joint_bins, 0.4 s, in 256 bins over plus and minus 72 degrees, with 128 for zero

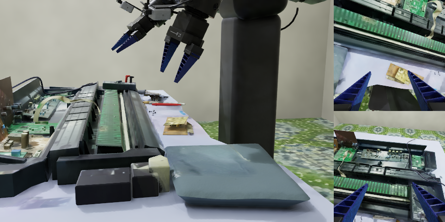R joints 25 -13 6 -135 -12 48 -94, 338 -235 206, 80 10 -59, 14 -99 3, 103. L joints 30 7 -10 -145 6 82 70, 217 206 164, 44 -7 -90, 24 -95 19, 88. Camera 354 1136 259, -14 -97 -20, -99 14 0

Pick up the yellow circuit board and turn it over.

128 128 128 128 128 128 128 255 102 119 124 147 116 164 88 191
